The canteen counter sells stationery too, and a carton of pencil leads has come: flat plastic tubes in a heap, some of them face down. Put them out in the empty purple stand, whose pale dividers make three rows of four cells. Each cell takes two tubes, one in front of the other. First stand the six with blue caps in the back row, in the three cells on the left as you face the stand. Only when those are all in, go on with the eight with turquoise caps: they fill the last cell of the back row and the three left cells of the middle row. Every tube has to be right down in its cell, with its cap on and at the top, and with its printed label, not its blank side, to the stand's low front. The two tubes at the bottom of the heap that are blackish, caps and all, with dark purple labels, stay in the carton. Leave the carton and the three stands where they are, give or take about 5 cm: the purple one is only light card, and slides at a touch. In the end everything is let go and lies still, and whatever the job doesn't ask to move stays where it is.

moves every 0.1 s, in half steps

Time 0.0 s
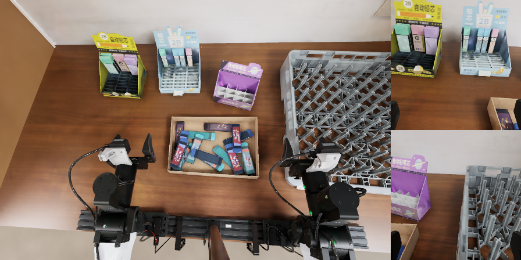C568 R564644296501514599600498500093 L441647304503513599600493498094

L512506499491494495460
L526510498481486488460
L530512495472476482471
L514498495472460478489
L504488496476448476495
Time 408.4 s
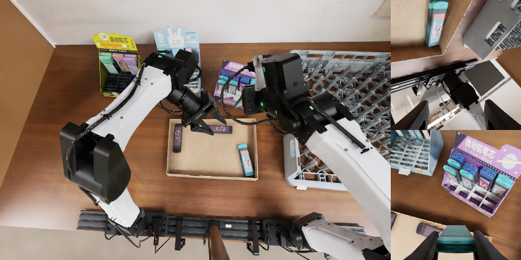C568 R526630328478573564597513519030 L505642304566567467575445537045

R487502553495568490490 L462494497558538495500
R487504551497566490490 L462496497556538495500
R485502552497566492490 L464496499556540497500
R482500550499566492490 L466498499554540497500
R485500554501560492490 L466498499554542497500
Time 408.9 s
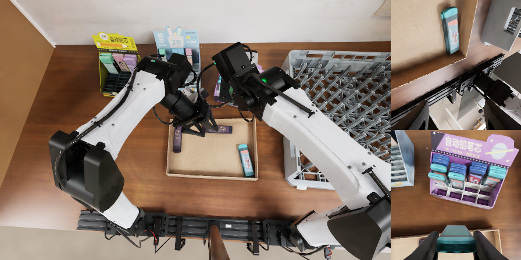C568 R519633334505580559599505485030 L499645303560575470579438502045

R489504555505556493490 L466498499552542497500
R504510562508542495490 L468498501552544497500
R512514563510528497490 L470498501550544499500
R516510547508516495490 L472500501550546499500
R515502533508510495490 L472500499548546500500
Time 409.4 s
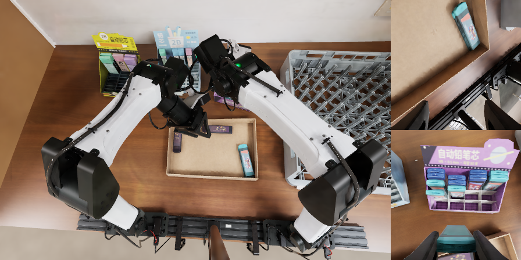C568 R517636341516580558595504468030 L494648301552581474574441467045

R514498525505510493490 L476500498546548500500
R512498523505508493490 L478500498546550500500
R512498521505508493490 L480500498544550500500
R512502519503508494490 L480500498542550500500
R512502517504506496490 L484500497542552500500
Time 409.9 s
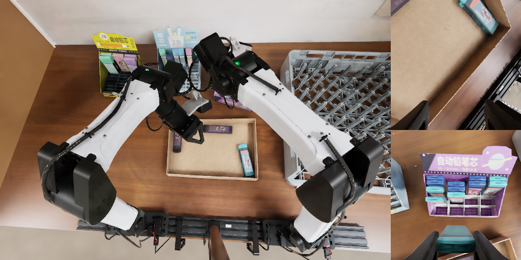C568 R517636343518579559594503466030 L490651301544586476561452437045

R509500511502504496490 L486500495540554500500
R505498506 L487500493540554500500
L489500495538554501500
L491500495538556501500
L491500495536556501500
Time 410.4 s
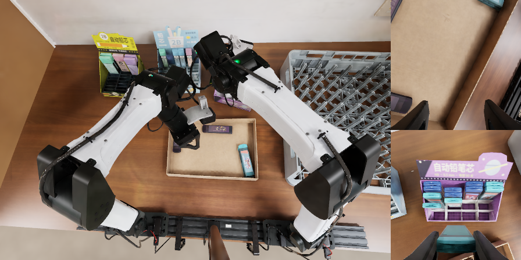C568 R518636344520578559594502465030 L488654299536591478536465414045

L491502495534556501500
L494502497534556499500
L496502496532556499500
L495500494532556501500
L497500494530556501500
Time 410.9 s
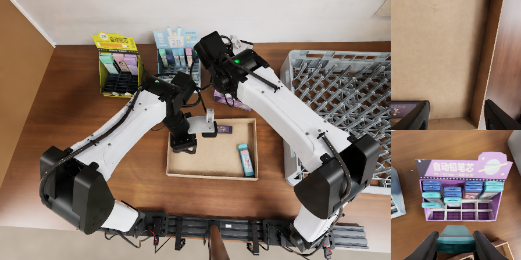C568 R518636344521578559594502465030 L487657296527594480505477403045

L498500496530556501500
L498502496528556499500
L498502496528558499500
L500500496528558499500
L502500496526558502500
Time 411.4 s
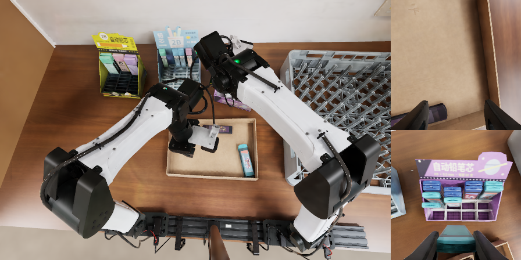C568 R518636344521578559594502465030 L487661294519597482472488405045

L504500496526558502500
L504502498524558502500
L504502498524558500500
L504502498522556500500
L506504495522556502500
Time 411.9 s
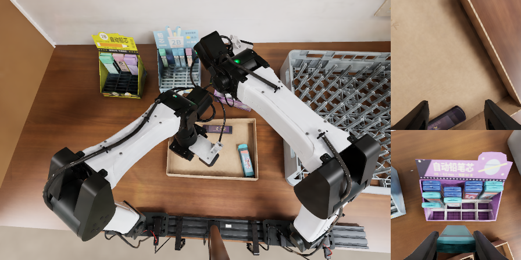C568 R518636344521578559594502465030 L488664292511598486441495420045

L506504495522558502500
L508504497520558502500
L506502497518558502500
L508504497518556502500
L510508497518558502500
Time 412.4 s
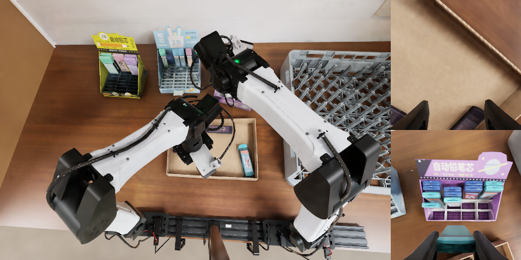C568 R518636344520578559594502465030 L489667290505599491416499445045

L510508497516554503500
L508506497514550505500
L506504499512542503500
L506508499512540503500
L510510495515532509500
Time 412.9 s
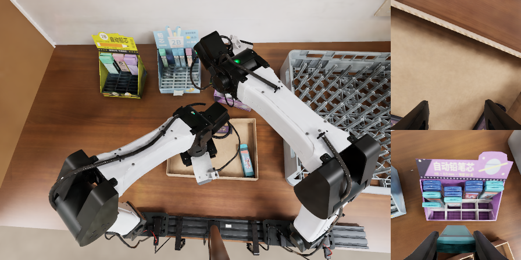C568 R518636344520578559594502465030 L491669289500600496404499471045

L508506495513522507500
L504502502509512505500
L499502506506504501500
L501500506506504501500
L500500504
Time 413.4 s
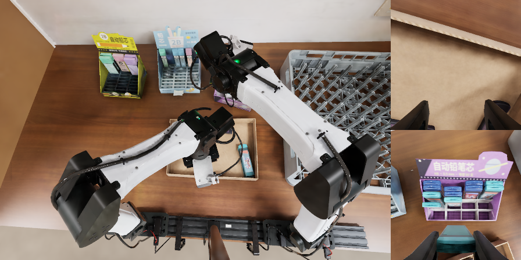C568 R518636344520578559594502465030 L492669288497600499403497477044

L502500504
hold
hold
hold
hold
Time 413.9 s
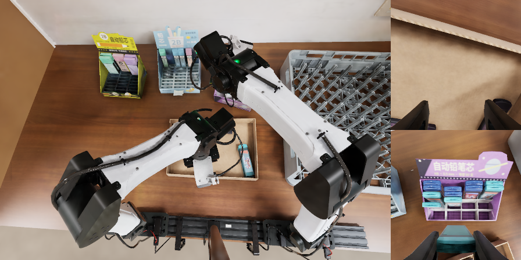C568 R518636344520578559594502465030 L492670288497600500402497478044

R503508506
R503514514
R506528526498500502490
R511538533
R513544535
R511542531
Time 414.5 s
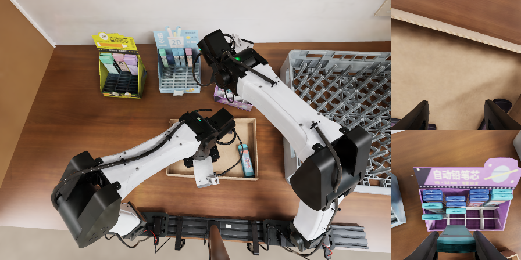C568 R519640350519578559593505464030 L492670288497600501402497478044

R508538525496498498490
R508534517
R507528515
R505520516
R505518514
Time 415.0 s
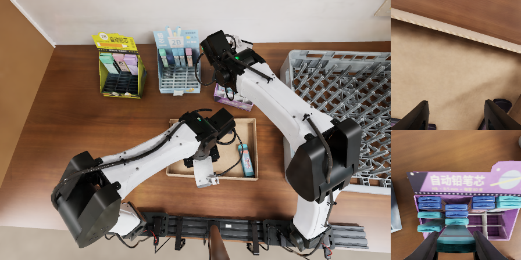C568 R520645353519579558593504464030 L492670288497600501402497478044

R507520513
R505518514498498500490
R507516513
R505512510
R503506508
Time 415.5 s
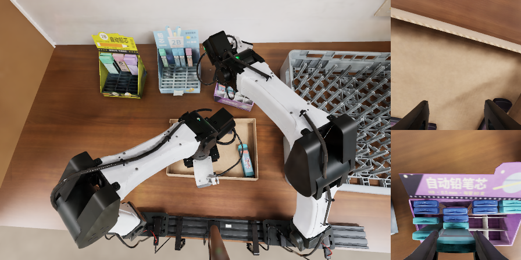C568 R521648355519580557593504464030 L492669288497600501402497478044

R501502506
R502502504
R502502504
R502502504
R502504500
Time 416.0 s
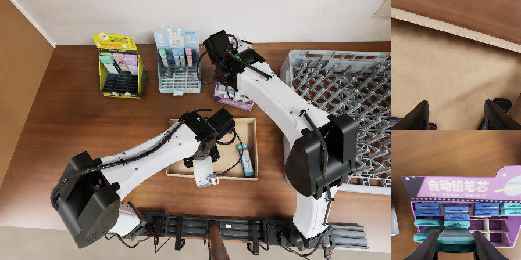C568 R521648356519579558593504464030 L492669288497600501402497478044

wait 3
R502504498
hold
hold
R502504498
R502504498
R502504498
hold
R502504498
hold
hold
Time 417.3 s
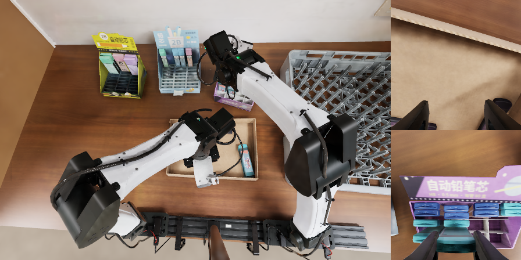C568 R521649356519580558593504464030 L492669288497600501402497478044

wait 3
R500504500
R500510500498500500490
R500510500
R498508502
R498508500
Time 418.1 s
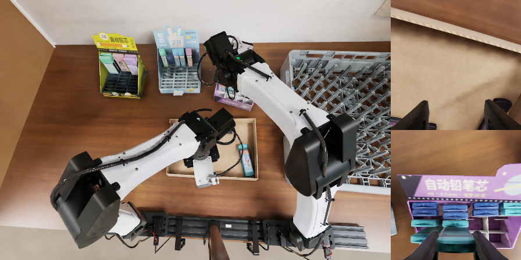C568 R521649356519580557593504464030 L492669288497600501402497478044

R498506500
R498506500
R498504500
R498504500
hold
hold
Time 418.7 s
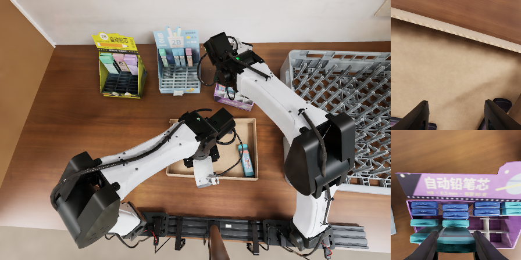C568 R521650356519580557593503464030 L492669288497600501402497478044

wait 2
R500506502498500498490
R500512502
R500512502
R500508500498500498490
R500510500
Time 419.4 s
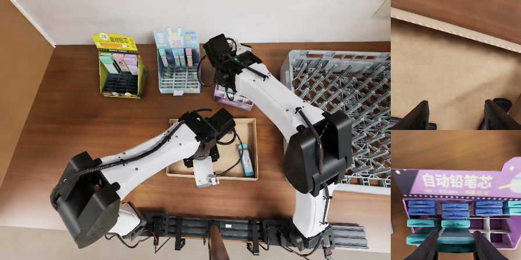C568 R521652356519581556593502464030 L492669288497600501402497478044

R500512500
R500508500
R500504500
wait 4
R500504500498500498490
R500510500
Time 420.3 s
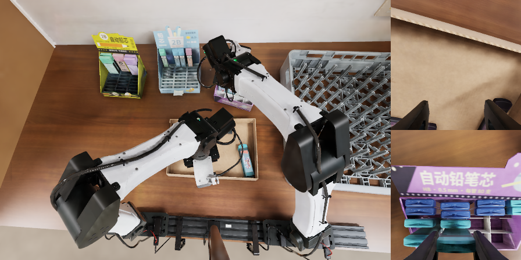C568 R521654356520581555593501464030 L492669288497600501402497478044

R500512500496500498490
R500510500
R500508502
R500508504
R501510506
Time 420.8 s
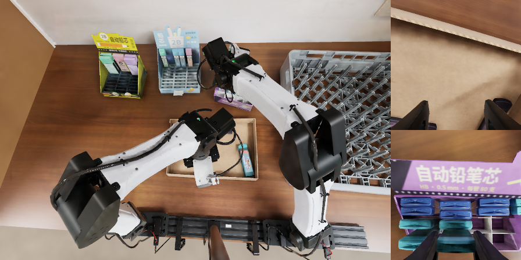C568 R521657356520582553593500464030 L492669288497600501402497478044

R501510506
R501504506
R502500504
R502498504
R500498504
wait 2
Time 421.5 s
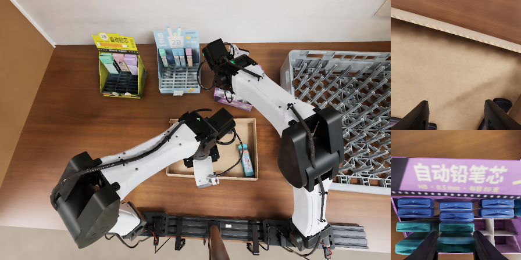C568 R521658356521582553593500464030 L492669288497600501402497478044

R500496502
R500496502
R500496502
R500496502
R500496502
R498496502
R500496502
R498496502
R498496502
hold
R498496502
R500496502
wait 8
R498498500500500500514
R500498500500500500514
R500500498500500500510
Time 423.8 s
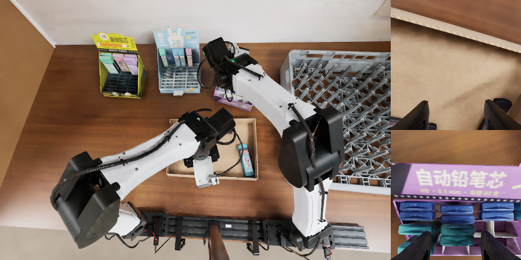C568 R521658357520582554593500464043 L492669288497600501402497478044

R500504498
R500504496
R500504498
R500504498
R500502498
R495488488
R492472481500500500500
R491456469504502500500 L512500501
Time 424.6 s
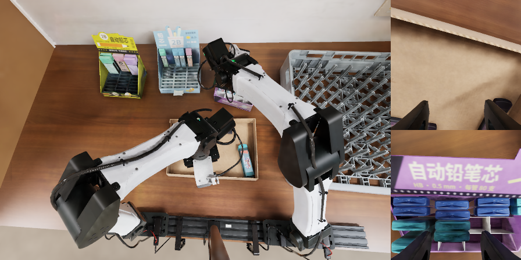C568 R522658356521583552593498464043 L492669288497600501402497478044

R487436463508504501500 L522500500
R507428447508502503518 L540500500500500498500
R531422441511500505518 L555498505500500498500
R536436455508502503508 L543502508
R549454467506502503500 L545504506498494500500
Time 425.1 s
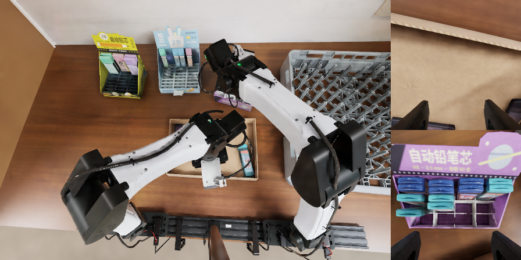C568 R523649348520582554594500465061 L499669288499600502401499484044

R572478473 L551504507498492500500
R590488472 L563504506498492500500
R590478472 L566504502498492502500
R584474470 L568504502498492502500
R580474471500494500500 L570504502498492502500
